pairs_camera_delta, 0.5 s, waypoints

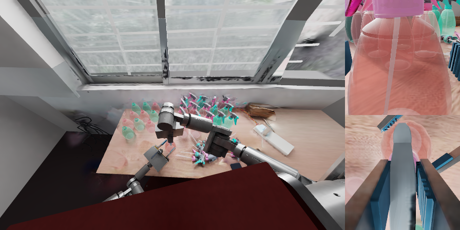R -15 158 619, 1 62 78, -99 11 -8, 18. L -21 210 674, 69 -57 45, 72 54 -43, 74. Base. Head -11 51. Camera 754, 0 -62 -78

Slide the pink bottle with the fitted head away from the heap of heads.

R: position x=-1 y=-1 z=-3 rotation rx=+0.1 ry=+8.5 rz=+10.8 grip=-7 | L: position x=+1 y=-5 z=-2 rotation rx=+0.1 ry=+0.0 rz=-0.1 grip=-1 | base forward=+0 left=+0 turn_left=+0.0 | head pan=+0.2 tilt=-0.1
